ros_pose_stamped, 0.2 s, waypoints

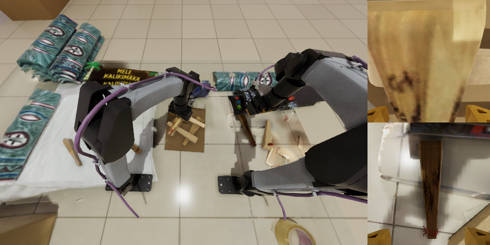R 307 -319 131, -1 0 -100, 23 -97 -1, 50. L 312 29 60, -4 2 -100, -50 -87 0, 51. Camera 60 6 563, 40 1 -92, 2 -100 0
right_pose: {position: {x: 0.3072, y: -0.3190, z: 0.1313}, orientation: {x: -0.993, y: -0.117, z: 0.007, w: 0.003}}
right_gripper: {position: 0.0499}
left_pose: {position: {x: 0.3119, y: 0.0294, z: 0.0601}, orientation: {x: -0.965, y: 0.260, z: 0.021, w: 0.007}}
left_gripper: {position: 0.0512}

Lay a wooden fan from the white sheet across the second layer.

right_pose: {position: {x: 0.3130, y: -0.3266, z: 0.0918}, orientation: {x: -0.993, y: -0.119, z: 0.006, w: 0.001}}
right_gripper: {position: 0.0494}
left_pose: {position: {x: 0.3115, y: 0.0303, z: 0.0660}, orientation: {x: -0.965, y: 0.260, z: 0.023, w: 0.008}}
left_gripper: {position: 0.0651}
